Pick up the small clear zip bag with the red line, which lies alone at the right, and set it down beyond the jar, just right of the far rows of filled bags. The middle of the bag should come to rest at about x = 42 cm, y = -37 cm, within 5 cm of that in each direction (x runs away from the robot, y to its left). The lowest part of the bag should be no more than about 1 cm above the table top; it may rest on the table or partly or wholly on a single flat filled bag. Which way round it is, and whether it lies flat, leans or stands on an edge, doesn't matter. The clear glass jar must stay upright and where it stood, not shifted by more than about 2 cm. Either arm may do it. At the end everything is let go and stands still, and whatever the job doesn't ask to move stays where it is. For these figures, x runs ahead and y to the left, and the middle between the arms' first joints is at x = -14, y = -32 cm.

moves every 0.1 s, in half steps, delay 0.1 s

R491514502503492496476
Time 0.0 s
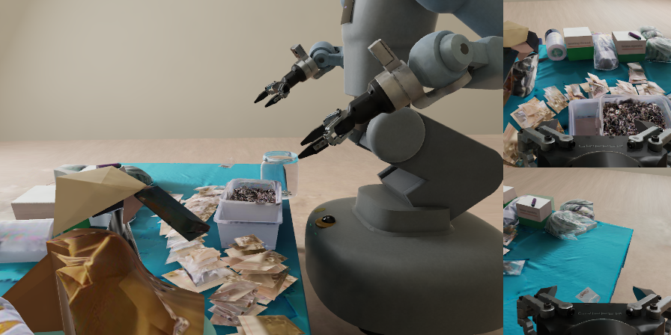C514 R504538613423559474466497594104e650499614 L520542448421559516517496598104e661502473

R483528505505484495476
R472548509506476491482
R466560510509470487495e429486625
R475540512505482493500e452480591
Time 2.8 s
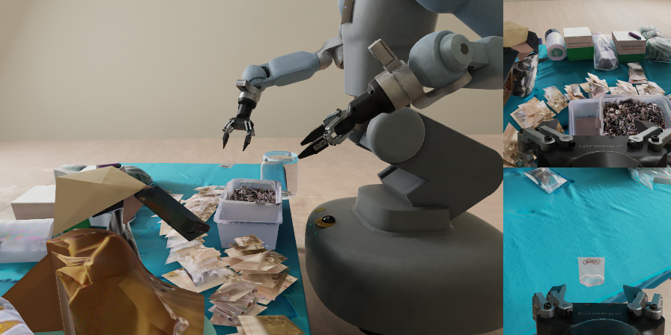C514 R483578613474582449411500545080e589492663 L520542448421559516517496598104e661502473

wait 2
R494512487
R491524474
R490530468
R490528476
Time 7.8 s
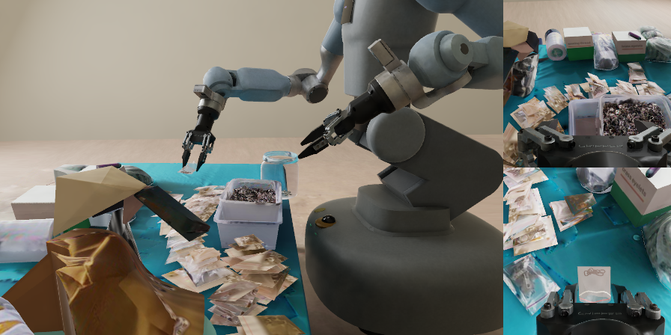C514 R453579548474582449410499544048e554522624 L520542448421559516517496598104e661502473

R481522452
R480516466
R484512475
R491516484
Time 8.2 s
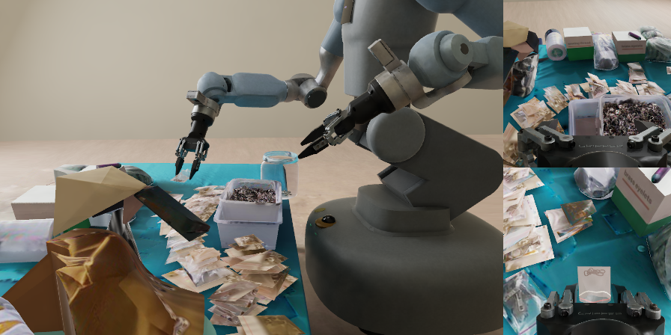C514 R449582539475582448410500545048e551525615 L520542448421559516517496598104e661502473

R494518491e501508474
R495518493e503510474
R498516491
R499516496
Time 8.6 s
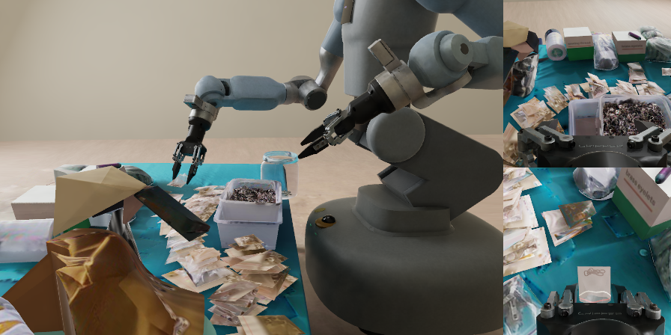C514 R447585537474582448410500544048e551526610 L520542448421559516517496598104e661502473

R498512498
R496510497
R496510497
R496508497
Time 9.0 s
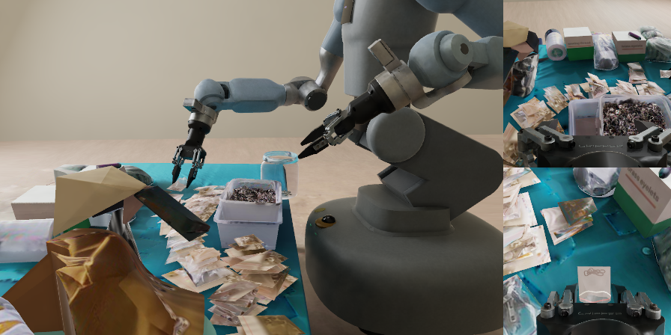C514 R447587536475582448410500545048e551527609 L520542448421559516517496598104e661502473

R498504498
hold
hold
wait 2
R498500500500500500525
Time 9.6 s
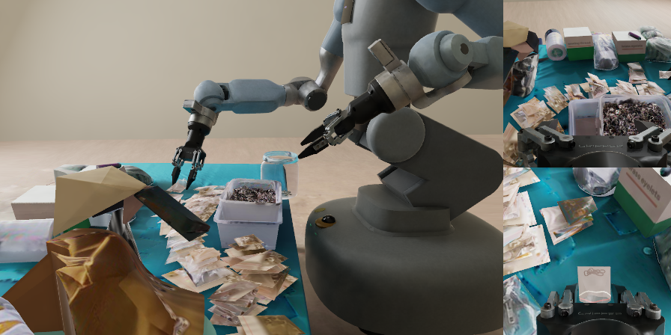C514 R447588536475582448410500545048e551527608 L520542448421559516517496598104e661502473

R498500500500500500525
R500500500500500500523
R500500500500500500508
hold
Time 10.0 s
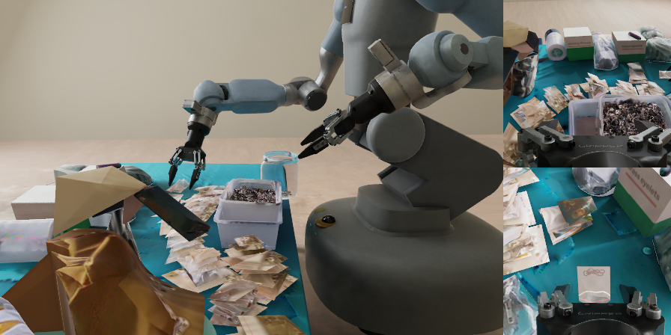C514 R447588536475582449411500545071e550527608 L520542448421559516517496598104e661502473

hold
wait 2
R505478507
R507456516
R510428524
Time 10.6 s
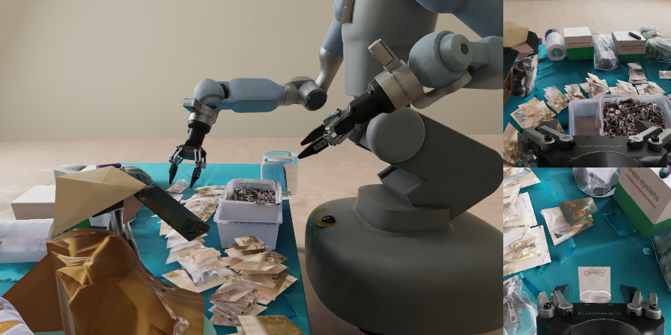C514 R448586537475582449410500545072e551527609 L520542448421559516517496598104e661502473

R513414527
R510418520
R508430512
R504464509
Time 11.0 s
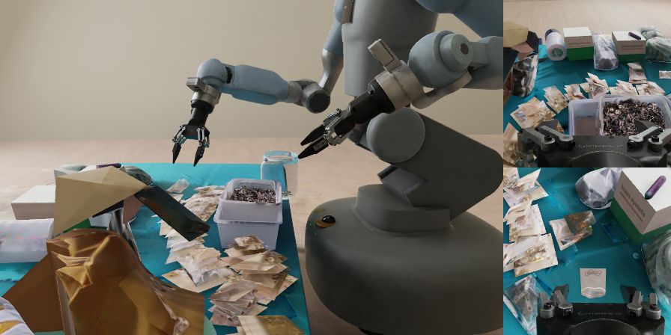C514 R450571541475582449410500544072e553529605 L520542448421559516517496598104e661502473

R500486500
hold
hold
hold
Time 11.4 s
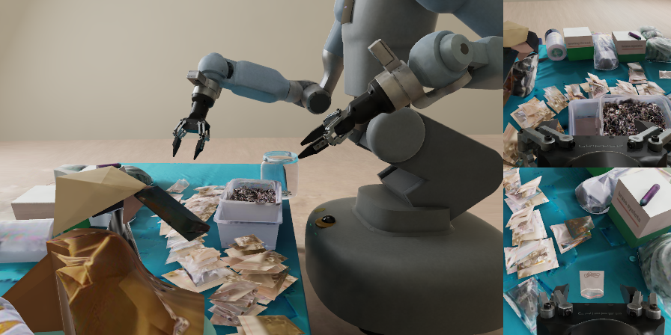C514 R450568542474582449410500544072e554529603 L520542448421559516517496598104e661502473

hold
hold
hold
hold
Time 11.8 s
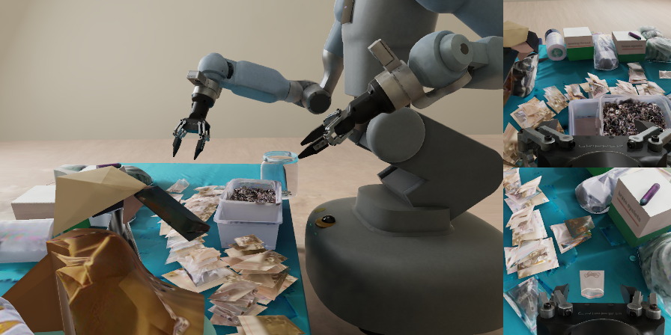C514 R450568542474582449410500545072e554529603 L520542448421559516517496598104e661502473

hold
hold
hold
hold
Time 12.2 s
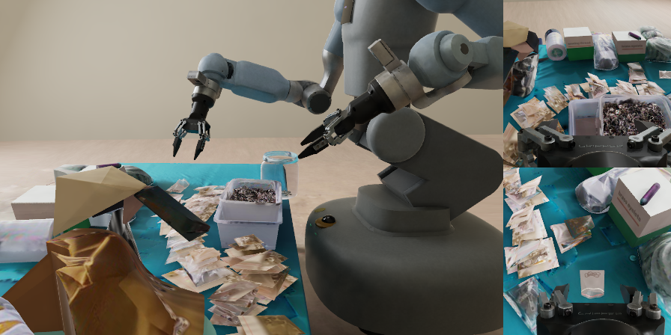C514 R450568542475582449410500545072e554529603 L520542448421559516517496598104e661502473

hold
hold
hold
